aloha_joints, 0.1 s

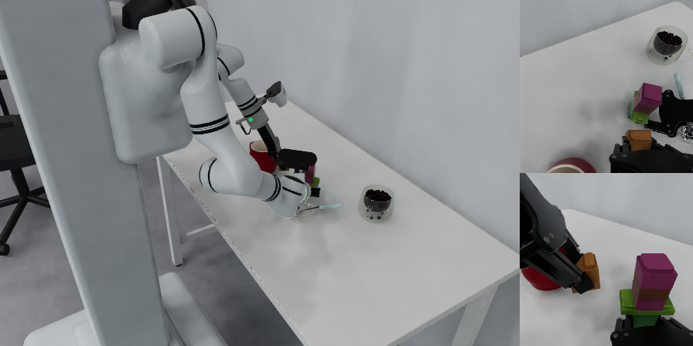R joints 5 117 -108 -54 106 28 -104, 392 -110 17, 63 54 -56, 66 -75 1, 31. L joints -61 -107 151 83 -33 -55 -60, 353 -38 90, 35 -29 -89, -60 -80 2, 31. Camera -294 -915 780, 45 70 -56, 84 -55 0
[-1.063, -1.876, 2.644, 1.450, -0.577, -0.955, -1.042, 0.50, 0.088, 2.044, -1.882, -0.942, 1.858, 0.485, -1.807, 0.51]

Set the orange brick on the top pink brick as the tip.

[-1.103, -1.762, 2.597, 1.518, -0.713, -0.894, -0.919, 0.30, 0.088, 2.044, -1.882, -0.942, 1.858, 0.485, -1.807, 0.30]
